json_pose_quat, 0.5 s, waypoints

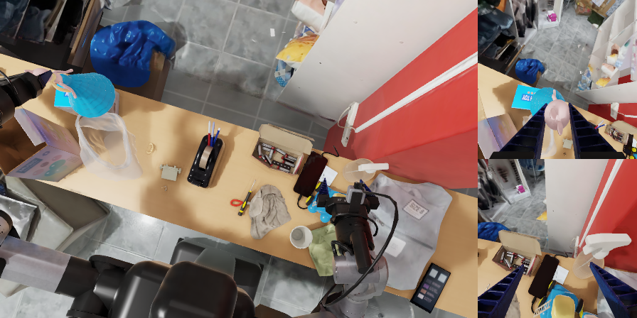R 440 -318 254, 79 21 -58, 25 -97 -1, 103. L 451 507 474, 70 4 -71, 36 -88 30, 36. Camera 307 -56 1338, 10 5 -99, 30 -95 -2
{"right": {"position": [0.440, -0.318, 0.254], "rotation": [0.061, -0.881, -0.112, -0.455], "gripper": 0.103}, "left": {"position": [0.451, 0.507, 0.474], "rotation": [0.075, 0.896, 0.230, 0.372], "gripper": 0.036}}

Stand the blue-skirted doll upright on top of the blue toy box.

{"left": {"position": [0.449, 0.582, 0.456], "rotation": [0.053, 0.880, 0.286, 0.376], "gripper": 0.000}}
